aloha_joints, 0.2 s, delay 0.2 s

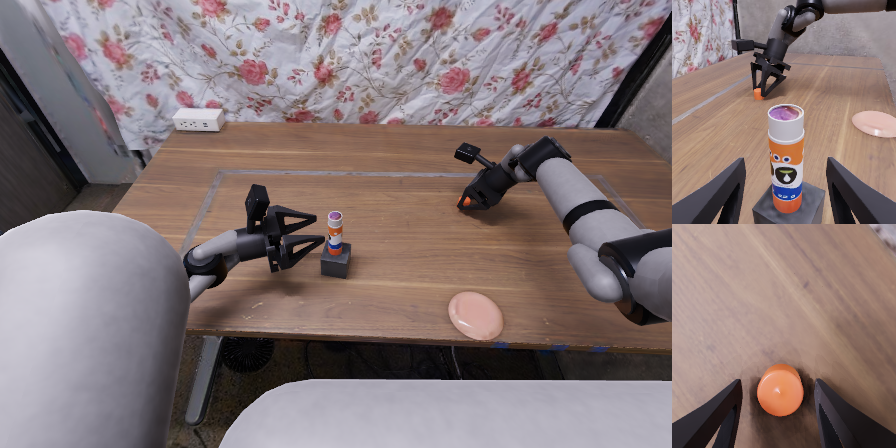R joints -31 16 -4 -60 -29 29 -68, 660 -251 23, 29 38 -88, 78 -62 -1, 46. L joints -8 63 -36 -105 46 -28 -45, 468 102 126, 31 -95 -3, -95 -31 0, 51. Torso joints 708. Base. Camera 63 61 561, 69 0 -72, 0 -100 0
[-0.146, 1.101, -0.630, -1.833, 0.803, -0.484, -0.792, 0.56, -0.548, 0.275, -0.076, -1.053, -0.515, 0.503, -1.191, 0.51, 0.708, 0.000, 0.000, 0.000]

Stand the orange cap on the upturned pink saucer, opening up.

[-0.146, 1.125, -0.629, -1.844, 0.817, -0.491, -0.795, 0.58, -0.552, 0.271, -0.072, -1.042, -0.518, 0.498, -1.190, 0.00, 0.708, 0.000, 0.000, 0.000]
